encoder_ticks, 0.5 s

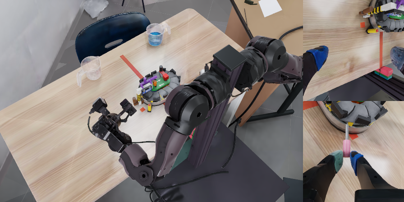R joints -22 44 -22 93 1 9 13, 222 -142 66, 62 50 -60, 76 -56 31, 10. L joints 13 -48 -16 96 -82 -14 66, 239 242 155, 41 -52 -75, -7 -84 54, 93. Camera -261 462 1105, 43 -31 -85, -59 -81 0
1797,2546,1803,3107,2062,2147,2195,10,2191,1507,1868,3138,1118,1894,2801,93

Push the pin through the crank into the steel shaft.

1987,2597,1736,3000,1953,2284,2329,0,2191,1507,1868,3138,1118,1894,2801,93
